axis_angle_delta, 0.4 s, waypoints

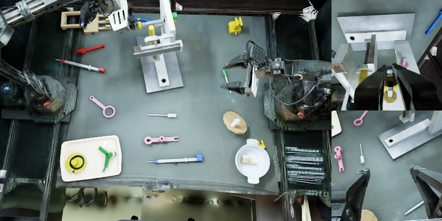R 41 -179 193, 11 86 -49, 98 -18 -11, 64. L 191 127 240, 5 -25 -97, 97 23 -1, 10. Camera -303 -5 972, 27 2 -96, 4 -100 -1

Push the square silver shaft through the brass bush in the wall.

right position: 0.0 0.0 0.0; rotation: 0.95 0.23 -0.22 0.1
left position: 0.7 -2.9 -0.1; rotation: 0.97 0.25 0.01 0.2; gripper: 0.0
